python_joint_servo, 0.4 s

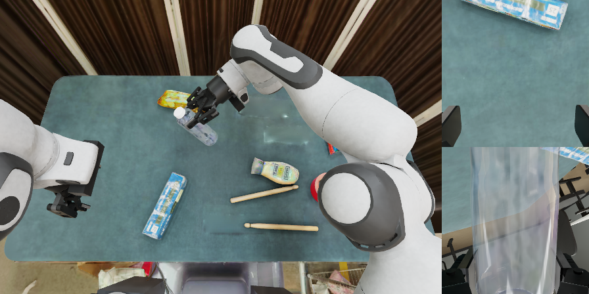R joints -16 58 42 -76 26 96 40, 569 85 186, -57 72 -40, -82 -44 38, 51. L joints 0 -41 1 -154 1 112 46, 323 258 305, -2 0 -100, -100 0 2, 85. Camera 220 -35 847, 37 2 -93, 7 -100 1
right.servo_j([-0.278, 1.007, 0.730, -1.332, 0.458, 1.675, 0.698])
right.gripper.move(0.051)
left.servo_j([0.001, -0.719, 0.019, -2.687, 0.013, 1.951, 0.796])
left.gripper.move(0.085)

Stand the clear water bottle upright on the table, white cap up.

right.servo_j([-0.349, 1.147, 0.829, -1.358, 0.564, 1.675, 0.397])
right.gripper.move(0.012)
